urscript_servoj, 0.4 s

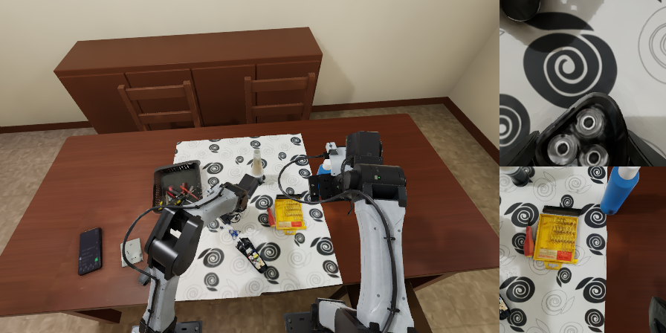R joints -10 76 99 -82 -7 -11, 279 -260 325, 52 2 -86, 4 -100 0, 97. L joints -35 122 87 -47 -29 -79, 396 52 35, 37 33 -87, 71 -70 4, 54. Camera -66 -39 876, 62 -2 -78, -7 -100 -3
servoj([-0.1791, 1.3207, 1.7257, -1.4395, -0.1162, -0.1857]) # right
rq_move(4) # right
servoj([-0.6078, 2.1345, 1.5153, -0.8131, -0.5030, -1.3826]) # left
rq_move(114) # left

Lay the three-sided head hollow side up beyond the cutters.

servoj([-0.1907, 1.3228, 1.7361, -1.4525, -0.0965, -0.2036]) # right
rq_move(1) # right
servoj([-0.6151, 2.1783, 1.5093, -0.8066, -0.5515, -1.3828]) # left
rq_move(131) # left
